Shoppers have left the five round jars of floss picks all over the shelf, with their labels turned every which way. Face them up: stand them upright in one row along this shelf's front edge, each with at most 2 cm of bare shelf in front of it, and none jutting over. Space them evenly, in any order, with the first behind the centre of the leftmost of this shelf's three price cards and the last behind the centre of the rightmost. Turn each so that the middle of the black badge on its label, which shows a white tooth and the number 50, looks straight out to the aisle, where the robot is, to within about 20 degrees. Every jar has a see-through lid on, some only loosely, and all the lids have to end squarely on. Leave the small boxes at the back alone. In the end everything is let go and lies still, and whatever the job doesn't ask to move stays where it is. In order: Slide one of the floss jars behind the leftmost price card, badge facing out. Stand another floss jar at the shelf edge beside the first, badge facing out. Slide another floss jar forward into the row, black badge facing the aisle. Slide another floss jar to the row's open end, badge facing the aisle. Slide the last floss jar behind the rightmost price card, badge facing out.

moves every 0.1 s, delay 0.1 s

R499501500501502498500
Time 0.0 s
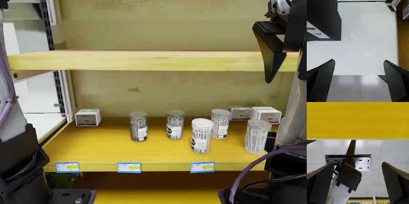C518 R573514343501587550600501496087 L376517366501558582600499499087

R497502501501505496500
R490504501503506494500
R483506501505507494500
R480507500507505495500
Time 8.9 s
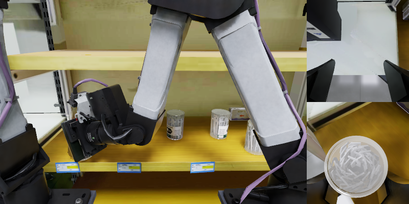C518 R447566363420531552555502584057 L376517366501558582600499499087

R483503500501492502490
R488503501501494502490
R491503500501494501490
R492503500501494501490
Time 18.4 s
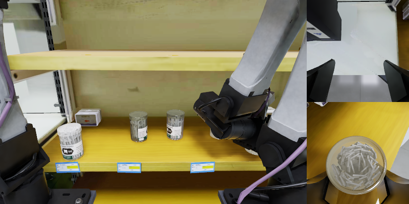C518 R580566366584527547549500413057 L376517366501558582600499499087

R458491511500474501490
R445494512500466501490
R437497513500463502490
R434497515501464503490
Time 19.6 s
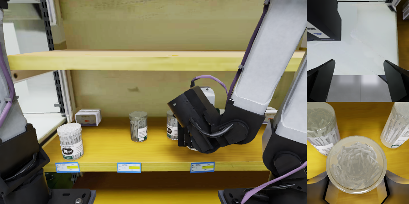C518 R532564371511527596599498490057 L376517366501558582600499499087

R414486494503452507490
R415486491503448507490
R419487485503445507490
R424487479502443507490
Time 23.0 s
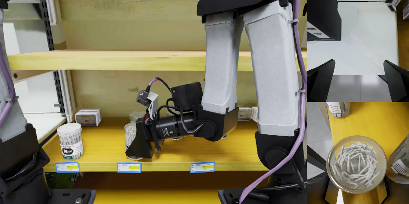C518 R487566363407527526528503596057 L376517366501558582600499499087

R503502500498504499532
R507501510499518498523
R510495520501530497500
R515496522501540496500
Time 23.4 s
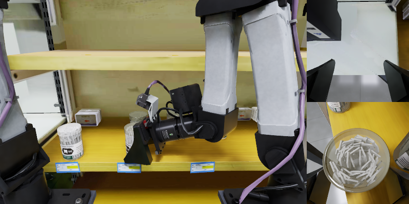C518 R487568362409531528532508594087 L376517366501558582600499499087

R520496523501545496500
R521494523503547497500
R521493522504547497500
R525493521505549498500
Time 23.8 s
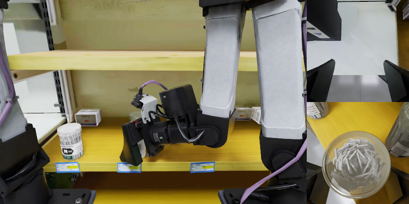C518 R488569363425536555561507579087 L376517366501558582600499499087

R527493521506551498500
R524492518507548499500
R520491515508544500500
R516491513509536501500
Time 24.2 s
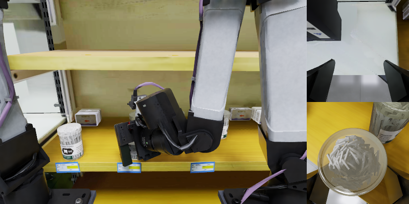C518 R490569363456536582589503546087 L376517366501558582600499499087

R513491511510530501500
R506490509508520501500
R499490506507512500500
R499490504506507499500
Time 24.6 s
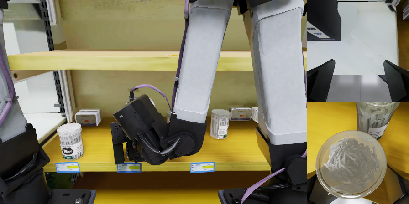C518 R490569364472532590596503529087 L376517366501558582600499499087

R499490503505505499500
R501490503504504499500
R500490503504503499500
R500490503504503499500
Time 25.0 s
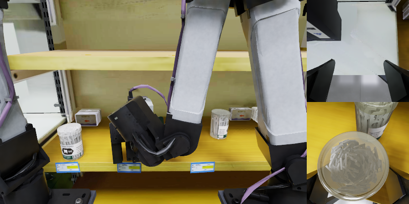C518 R490569365474531591596503526087 L376517366501558582600499499087

R500490503504503499500
R500490503504502499500
R500491503504502500500
R499491502503501501500
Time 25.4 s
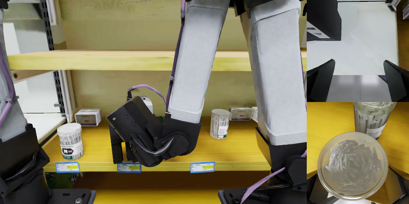C518 R490569365476530592597501524087 L376517366501558582600499499087

R497492502502501502500
R496493501501500503500
R495493501501500504500
R496494500501500504500
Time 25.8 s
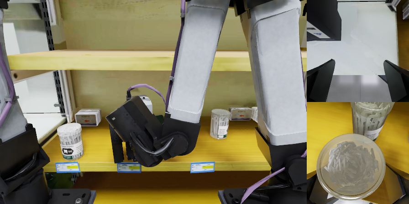C518 R491568365478529593597499523087 L376517366501558582600499499087

R496495500501500504500
R496495500501499504500
R496495501500500503500
R498497501
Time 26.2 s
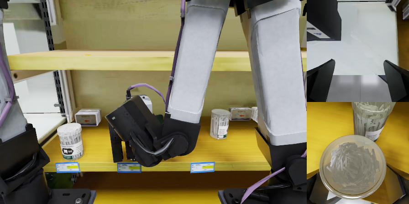C518 R490567365477528593597500524087 L376517366501558582600499499087

R499499500
hold
hold
hold
R500501500500500500460
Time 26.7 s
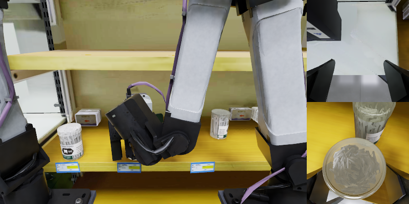C518 R490566365477528593597501524087 L376517366501558582600499499087

R499502500500499500460
R501500500500500499473
R504500500499501497489
R490492499500492499489
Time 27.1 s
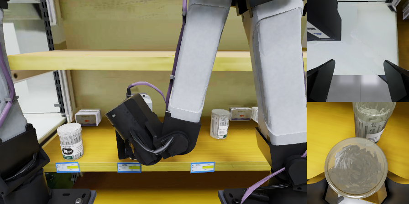C518 R490566365477528593597501524057 L376517366501558582600499499087

R476485497501482501489
R459484493503467502490
R447485489504455503490
R448491487503450502490
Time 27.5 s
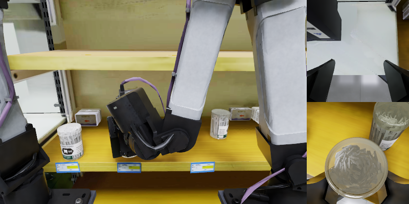C518 R483563364461528588592502540057 L376517366501558582600499499087

R451498485502448500490
R458506482502449498490
R462509480502450498490
R466507483502456500490
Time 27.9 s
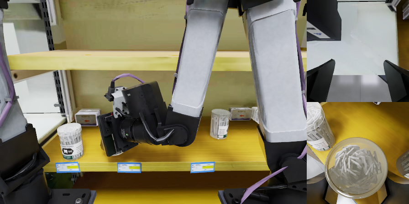C518 R472564364429529564567503574057 L376517366501558582600499499087

R467503487503462503490
R476501494502475504490
R486503500501486503490
R494503500501492502490
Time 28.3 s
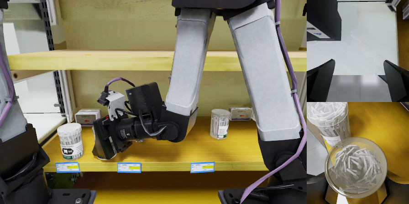C518 R465566364414531540544504590057 L376517366501558582600499499087

R496503500501495502490
R497503499501496501490
R497503499501496501490
R498503499501496501490
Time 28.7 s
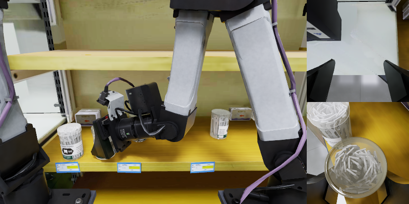C518 R464566364413530540543504590057 L376517366501558582600499499087

R498503499501496501490
R498503499501497501490
R499503499
R500503499
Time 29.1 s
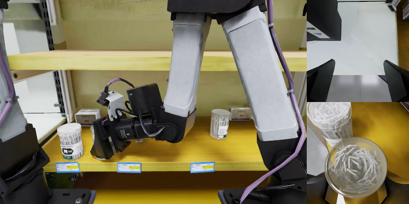C518 R463566364412528538540503592057 L376517366501558582600499499087

R501503499
R501503499
R501503499
R501503499
R503502499499501499532
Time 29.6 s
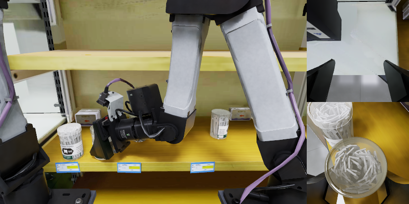C518 R463566364411528537539503592057 L376517366501558582600499499087

R504501499499502500532
R519499497498509500524
R533497494497516500500
R552496495497525499500
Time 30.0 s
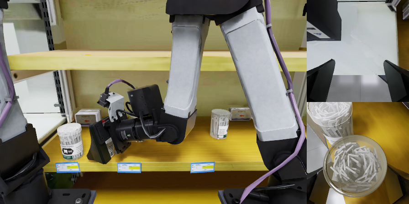C518 R466568363413530538541504591087 L376517366501558582600499499087

R560487500499530501500
R563489513499534500500
R562491526500536500500
R549491532501533500500
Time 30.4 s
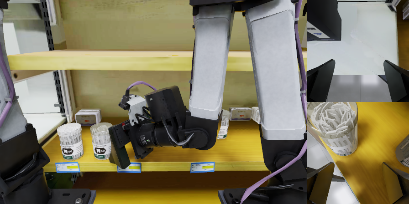C518 R482568362425534557561504579087 L376517366501558582600499499087

R541494531501529500500
R529495523501521500500
R519494515502513501500
R512493508502508501500
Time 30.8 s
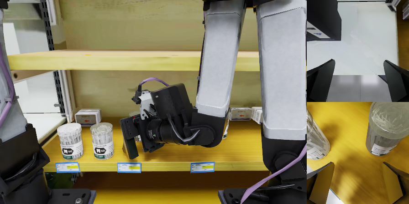C518 R491567369440533572577502564087 L376517366501558582600499499087

R510493506501507501500
R509493505501506501500
R509493504501506501500
R508492504501505502500
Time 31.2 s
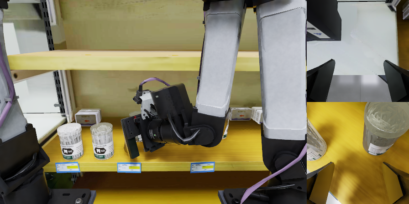C518 R491567369440534573578502563087 L376517366501558582600499499087

R508492504501505502500
R507494503501505502500
R507499501500504500500
R506503499
